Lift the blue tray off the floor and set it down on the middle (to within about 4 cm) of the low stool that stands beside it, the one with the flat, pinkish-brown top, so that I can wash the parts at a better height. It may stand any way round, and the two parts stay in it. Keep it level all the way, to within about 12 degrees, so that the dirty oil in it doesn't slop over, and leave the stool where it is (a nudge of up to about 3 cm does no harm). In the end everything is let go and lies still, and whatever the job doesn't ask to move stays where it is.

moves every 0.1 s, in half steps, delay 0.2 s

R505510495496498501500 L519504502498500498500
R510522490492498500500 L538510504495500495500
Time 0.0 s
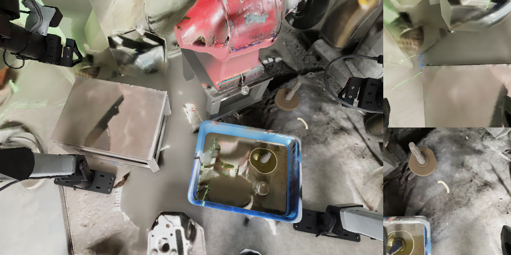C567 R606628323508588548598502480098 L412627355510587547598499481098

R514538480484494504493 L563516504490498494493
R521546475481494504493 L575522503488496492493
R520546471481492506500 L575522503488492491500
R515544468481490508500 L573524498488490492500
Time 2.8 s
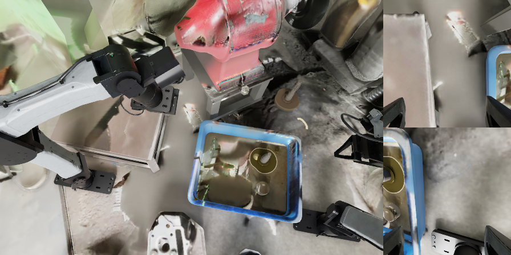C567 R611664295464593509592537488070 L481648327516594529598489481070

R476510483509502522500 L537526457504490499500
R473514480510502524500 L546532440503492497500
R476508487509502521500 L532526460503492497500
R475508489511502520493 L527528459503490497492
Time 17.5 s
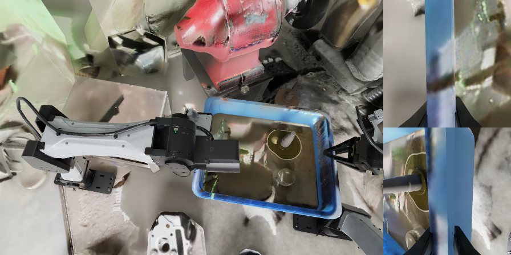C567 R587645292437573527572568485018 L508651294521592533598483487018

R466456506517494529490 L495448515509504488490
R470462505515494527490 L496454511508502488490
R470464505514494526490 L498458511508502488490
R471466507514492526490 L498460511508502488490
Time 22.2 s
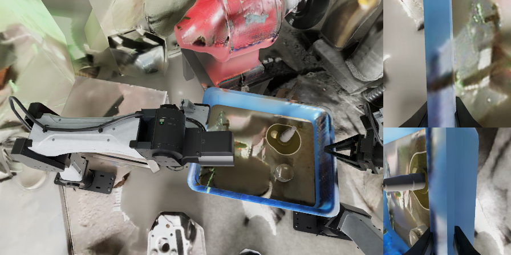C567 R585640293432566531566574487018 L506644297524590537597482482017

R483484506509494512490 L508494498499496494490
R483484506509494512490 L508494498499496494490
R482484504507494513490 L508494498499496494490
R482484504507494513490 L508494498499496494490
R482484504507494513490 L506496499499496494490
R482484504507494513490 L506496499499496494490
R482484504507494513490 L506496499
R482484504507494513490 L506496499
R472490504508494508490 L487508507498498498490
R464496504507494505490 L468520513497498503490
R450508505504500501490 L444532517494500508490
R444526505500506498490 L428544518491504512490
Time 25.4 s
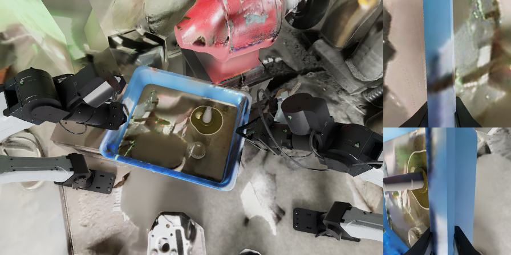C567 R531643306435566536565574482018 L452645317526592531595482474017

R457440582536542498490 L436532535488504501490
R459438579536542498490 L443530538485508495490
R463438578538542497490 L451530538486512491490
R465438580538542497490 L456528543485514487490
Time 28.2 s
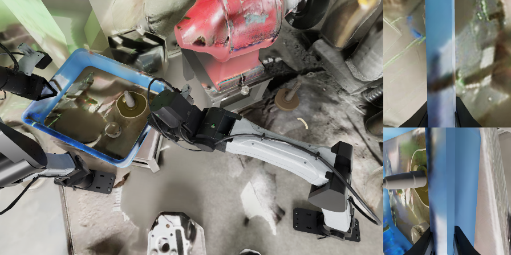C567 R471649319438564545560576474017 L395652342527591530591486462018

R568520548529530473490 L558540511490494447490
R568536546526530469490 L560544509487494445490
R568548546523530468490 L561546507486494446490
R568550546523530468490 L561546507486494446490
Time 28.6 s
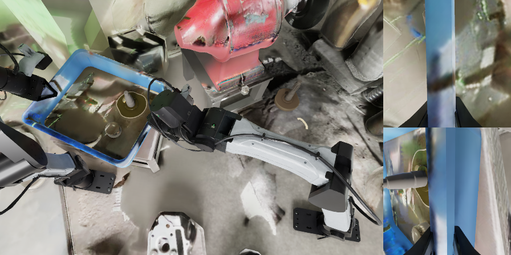C567 R471649319438564545560576474017 L395653341527591530591485462018

R568560544523528466490 L561548505484494446490
R567568542521528465490 L562548502484494446490
R567574542520528463490 L562550502481494445490
R567580540520528461490 L562550502481494445490
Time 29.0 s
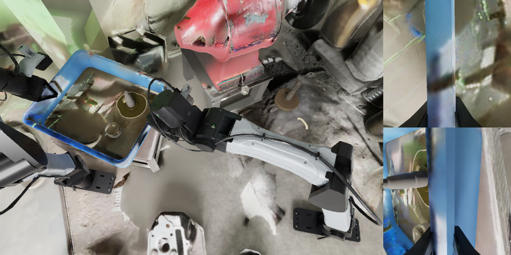C567 R471649319438564545560576475017 L394654341527592529591485463018

R567582542520528461490 L564550502481496445490
R564586539516524461490 L564552500479496445490
R559590536514522462490 L565556497477496446490
R555592533512520462490 L565558495475496444490
R557592532512520462490 L565558495475494444490
R557592532512520462490 L565558495477494444490
R557592532512520462490 L565558495477496446490
R555592533512520462490 L565558495475496444490
R555592533512520462490 L565558495475496444490
R555590533512520462490 L565558495477494446490
R555592533512520462490 L565558497477494446490
R555590533512520462490 L565558495475496444490
R555590533512520462490 L565558495475496444490
R555590533512520462490 L565558495477494444490
R555590533512520462490 L565558497477494446490
R555590533512520462490 L565558495475496444490
R555590533512520462490 L565558495475496444490
R551586534512520464490 L565558495477494444490
R550586532512520464525 L565558497477494446524
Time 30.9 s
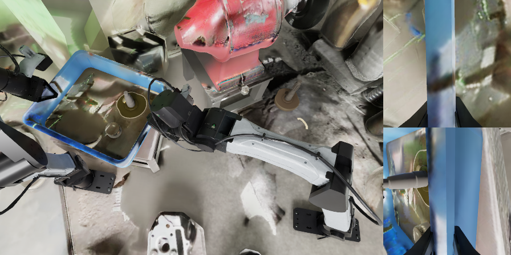C567 R471649320437563545559576475017 L394654341527592529592484463018

R550586532512520464525 L565558495475496444524
R551582534511522467519 L565558495477496446519
R545568535509524475500 L563558496477496446500
R543568535509526475500 L563558496477496446500
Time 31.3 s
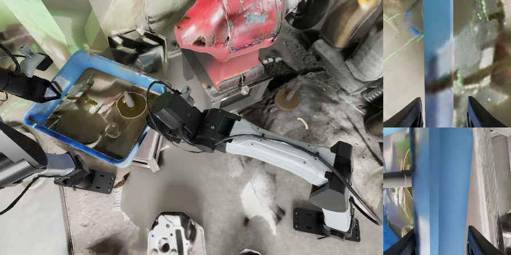C567 R472652319439566544564574478041 L395654341528592529592484464040

R543568535507526476500 L563558496477498446500
R547556528507526478522 L556546493480498449523
R550544523506526480522 L548534493481500451523
R560510513507526486521 L533504492486500456521
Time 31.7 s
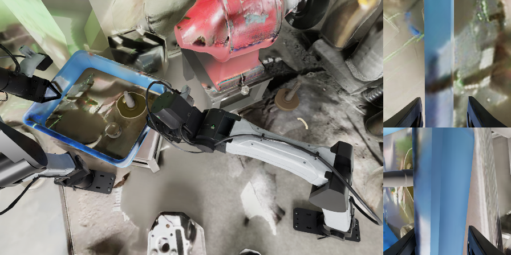C567 R472652319440567544565573479047 L395654341528592529592484464047

R566470503508526492511 L518478498493500463510
R567454499509526496505 L507478503502500471505
R560452501510526498500 L508492506507504476500
R556470504507526496500 L511500504509504477500
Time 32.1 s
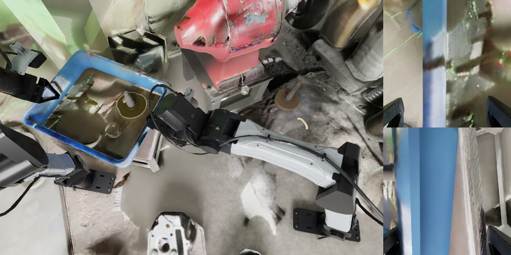C567 R476651316441569541567571479074 L394647338526592530593485465073

R553488508505528493500 L513502503510506479500
R553488506505528493500 L511498504511506483500
R554478502505528495500 L507494505513508487500
R546484512505528495500 L511512512505508478500
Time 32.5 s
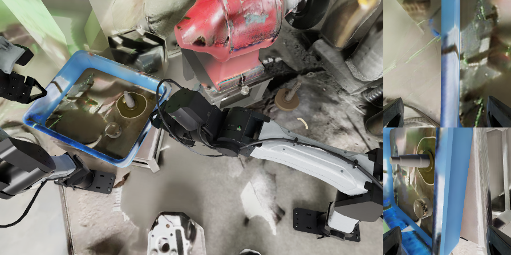C567 R480640311437567540565573481074 L390637336513590541593503464073

R538498522507530494500 L519534520496510466500
R530514534507532494500 L523554528490510457500
R527520537508532492500 L521560530487508454500
R527520537508532492500 L523560530487506452500
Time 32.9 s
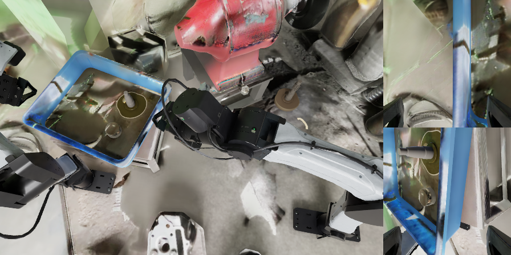C567 R483635307435566537564574481074 L388630333502587549592518464073

R527520537508532492500 L523560530487506452500
R527520537508532492500 L524560532489506451500
R529520536508532492500 L524560532489506451500
R527520537510530491500 L524560532489506451500
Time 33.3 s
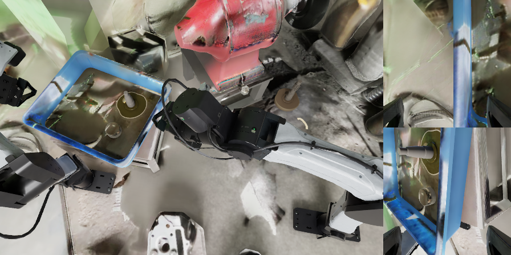C567 R483635307435566537564574480074 L388630333502587549591519464073

R526514535510528491500 L524560532489506451500
R525510535512526491500 L526560531489506451500
R525508535513524493500 L527556529489508453500
R524508533512524491500 L527548527492508457500
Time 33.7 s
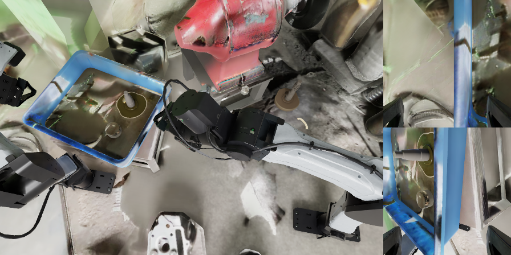C567 R484636307436567538564574477074 L388631333502587549592518464073

R524510533512524491500 L528542524495506460500
R524508533513524493500 L530538522497506462500
R522508534513524493500 L530538522495506462500
R524510533512524491500 L530536522496506464500
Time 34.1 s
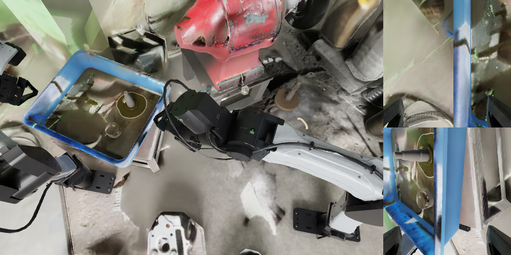C567 R484636307437567539564573477074 L387633334506589546592513464073

R524510533512522491500 L530536522496506464500
R522508534513522493500 L530536522496506464500
R522508534513522493500 L530536522496508464500
R524510533512522491500 L530536522496508464500
R524508533512522491500 L527528520499506467500
R522508534513522493500 L527524518500506471500
R522508534513522493500 L527522518500506471500
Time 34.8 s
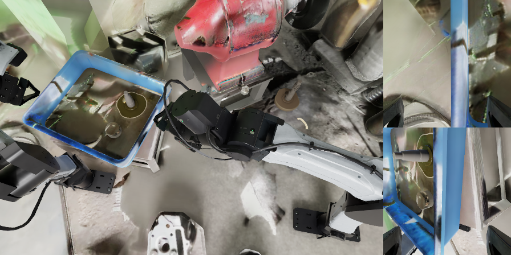C567 R484636307437567539564573477074 L387635334509589544593509463073

R524508533512522491500 L526522517500506471500
R524510533512522491500 L526522517500506471500
R522508534513522493500 L526522517500506471500
R522508534512522491500 L525522519500506471500
R524510533512522491500 L525522519500506473500
R522508534513522493500 L522516517503504477500
R522508534513522493500 L522510515503504479500
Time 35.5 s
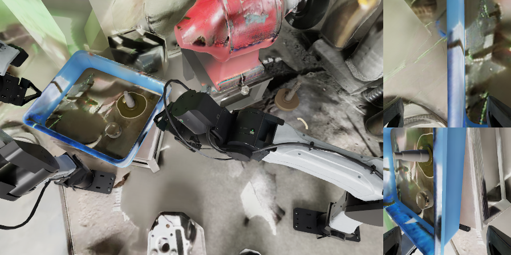C567 R484636307437567539564573477074 L388636334512589543593505463073

R524508533512522491500 L520510516504504481500
R524508533512522491500 L520508514504504481500
R522508534513522493500 L520508514504504481500
R522508534513522493500 L520508516504504481500
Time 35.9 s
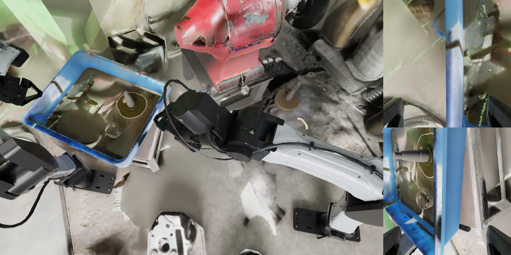C567 R484636307437567539564573477074 L388637335514589543593504463073

R524508533512522491500 L520508514504504481500
R524508533512522491500 L520508514504504481500
R522508534513522493500 L520508514504504481500
R522508534513522493500 L518508514504504483500
R524508533513522493500 L518508514504504483500
R524508533512522491500 L515508513502504483500
R524508533513524493500 L515508513503502485500
R522506534513524493500 L513508511503502485500
R522508534513522493500 L515506511503502487500
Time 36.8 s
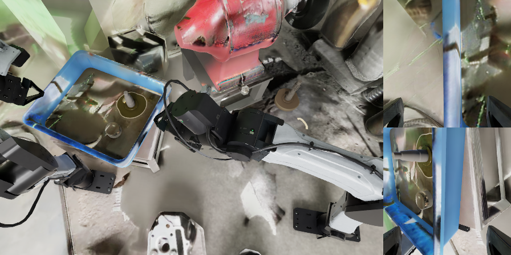C567 R484636307437567539564573477074 L389637335516589543593502462073

done
